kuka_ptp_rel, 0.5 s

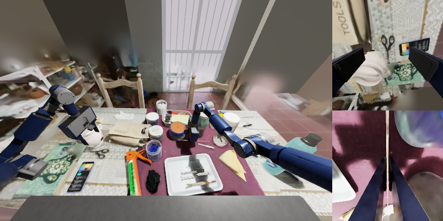R joints -37 95 71 -36 12 88 -71, 599 -182 41, 1 1 -100, 100 -6 1, 2. L joints -130 -62 117 -102 -46 121 64, 508 440 197, 1 0 -100, -99 16 -1, 86. Torso joints 554. Base. Camera 115 1 719, 78 0 -63, 0 -100 1

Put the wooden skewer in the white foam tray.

R: PTP_REL {A1 -3.05, A2 -0.60, A3 -5.23, A4 -8.93, A5 2.48, A6 4.22, A7 4.36}
R: GRIP(0.0)
